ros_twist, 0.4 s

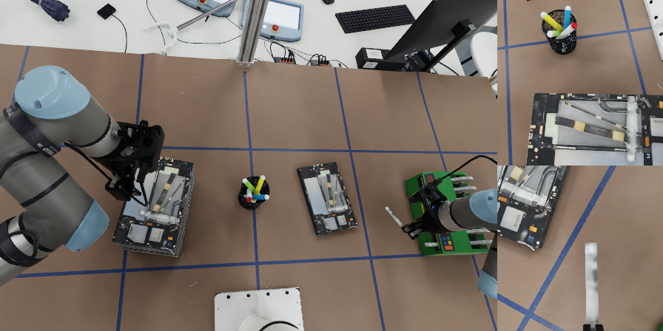R 272 -466 123, 0 0 -100, 50 -87 0, 8. L 390 308 304, -6 -25 -97, -98 19 1, 88. Camera 149 195 980, 36 -18 -92, -7 -98 17

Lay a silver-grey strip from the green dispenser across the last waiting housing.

right_twist: {linear: {x: 0.000, y: 0.000, z: 0.000}, angular: {x: 0.00, y: 0.00, z: 0.00}}
right_gripper: {position: 0.000}
left_twist: {linear: {x: 0.000, y: 0.000, z: 0.000}, angular: {x: 0.00, y: 0.00, z: 0.00}}
left_gripper: {position: 0.088}
